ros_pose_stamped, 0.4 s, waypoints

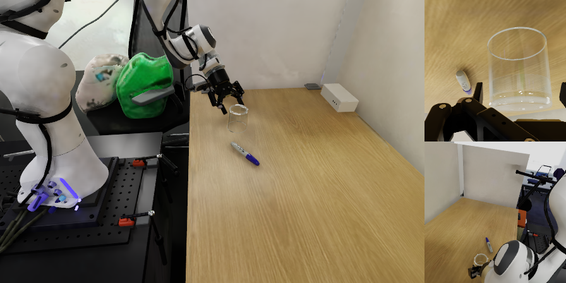R 490 286 71, 39 -60 -70, 84 54 0, 87. Camera 338 -456 529, 7 77 -63, 100 -9 -1
pose: {position: {x: 0.4899, y: 0.2864, z: 0.0710}, orientation: {x: 0.444, y: 0.807, z: -0.186, w: 0.343}}
gripper: {position: 0.0872}

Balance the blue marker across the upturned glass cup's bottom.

pose: {position: {x: 0.4911, y: 0.2474, z: 0.1333}, orientation: {x: 0.473, y: 0.852, z: -0.109, w: 0.195}}
gripper: {position: 0.0876}
